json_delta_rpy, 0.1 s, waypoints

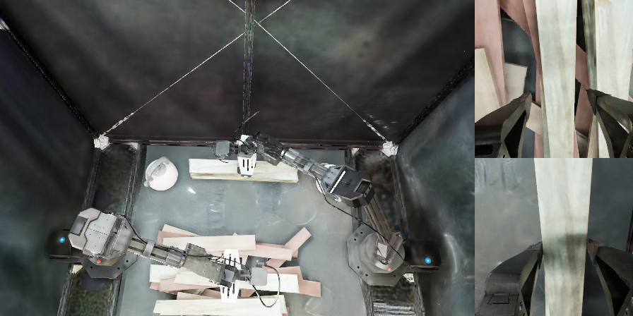R 300 13 86, 0 26 -97, 100 1 0, 47. L -98 17 113, 1 -25 -97, -100 2 -1, 62. Camera -190 11 1251, 41 1 -91, 3 -100 0

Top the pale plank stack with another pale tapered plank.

{"right": {"position": {"x": 0.2, "y": -1.9, "z": -14.0}, "rotation": {"roll": -0.3, "pitch": 0.2, "yaw": -0.1}, "grip": 0.56}, "left": {"position": {"x": -1.7, "y": -5.8, "z": -21.0}, "rotation": {"roll": -0.2, "pitch": 0.3, "yaw": 0.2}, "grip": 1.00}}
